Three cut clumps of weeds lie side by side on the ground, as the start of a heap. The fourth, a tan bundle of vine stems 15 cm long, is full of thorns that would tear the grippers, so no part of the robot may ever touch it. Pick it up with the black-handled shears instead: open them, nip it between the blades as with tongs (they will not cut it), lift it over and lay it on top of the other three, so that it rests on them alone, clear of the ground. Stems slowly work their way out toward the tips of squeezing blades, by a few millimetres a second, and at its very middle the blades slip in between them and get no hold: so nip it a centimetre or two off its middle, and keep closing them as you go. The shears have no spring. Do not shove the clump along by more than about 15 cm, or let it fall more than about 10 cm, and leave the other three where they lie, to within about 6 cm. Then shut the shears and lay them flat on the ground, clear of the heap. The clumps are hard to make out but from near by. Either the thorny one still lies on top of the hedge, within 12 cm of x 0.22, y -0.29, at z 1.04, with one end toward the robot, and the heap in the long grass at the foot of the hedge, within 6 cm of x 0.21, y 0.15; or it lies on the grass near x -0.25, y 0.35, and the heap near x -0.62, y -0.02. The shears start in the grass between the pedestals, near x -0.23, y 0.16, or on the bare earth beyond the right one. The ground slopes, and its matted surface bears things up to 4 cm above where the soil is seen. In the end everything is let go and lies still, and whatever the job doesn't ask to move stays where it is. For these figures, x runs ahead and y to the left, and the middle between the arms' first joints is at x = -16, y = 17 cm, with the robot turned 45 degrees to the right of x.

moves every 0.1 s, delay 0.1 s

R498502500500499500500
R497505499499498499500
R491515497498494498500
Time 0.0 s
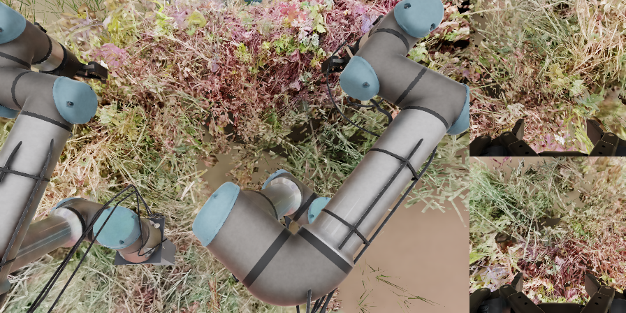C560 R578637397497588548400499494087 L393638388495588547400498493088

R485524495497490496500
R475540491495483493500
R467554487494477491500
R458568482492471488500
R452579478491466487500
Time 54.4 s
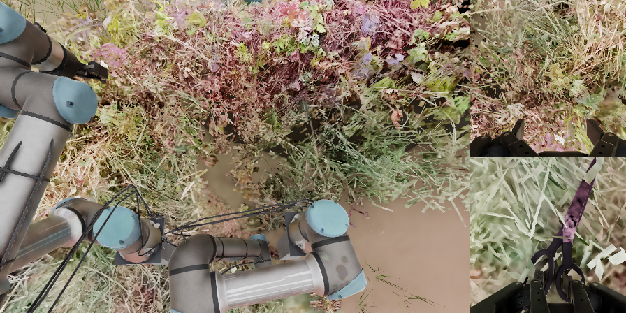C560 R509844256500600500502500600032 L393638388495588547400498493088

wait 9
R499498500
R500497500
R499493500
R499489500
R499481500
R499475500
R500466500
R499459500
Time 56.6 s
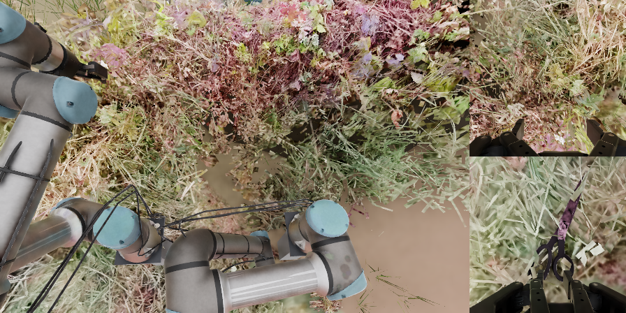C560 R509826256500600500502500600032 L393638388495588547400498493088

R501469500500500500540
R501480500500500500540
R501489500500500500540
R501494500500500500540
R500497500500500500527
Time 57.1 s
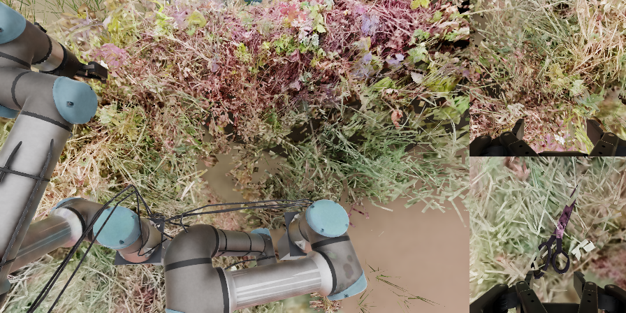C560 R510817256500600500502500600067 L393638388495588547400498493088

R500498500500500500515
R500498500500500500516
R500499501500500500505
hold
hold
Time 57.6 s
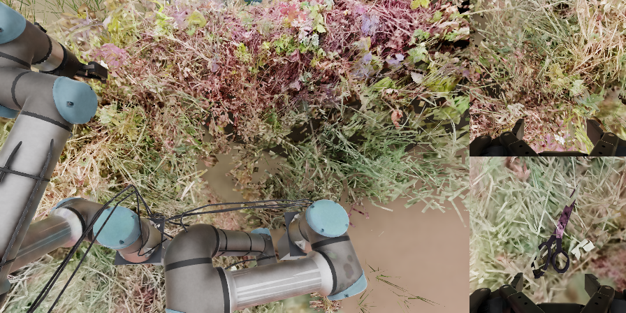C560 R510816256500600500502500600087 L393638388495588547400498493088

hold
hold
hold
hold
hold
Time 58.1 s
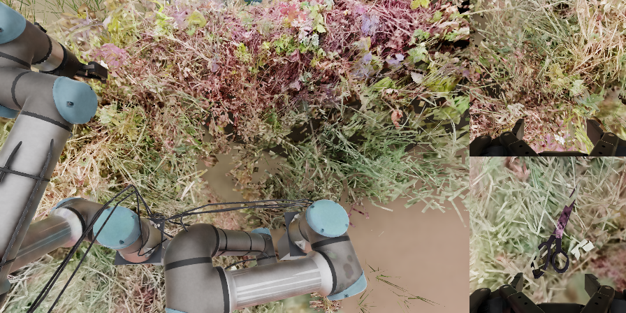C560 R510816256500600500502500600087 L393638388495588547400498493088

hold
hold
hold
hold
hold
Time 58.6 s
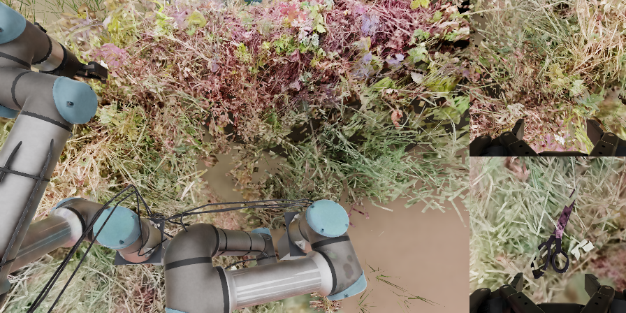C560 R510816256500600500502500600087 L393638388495588547400498493088

done
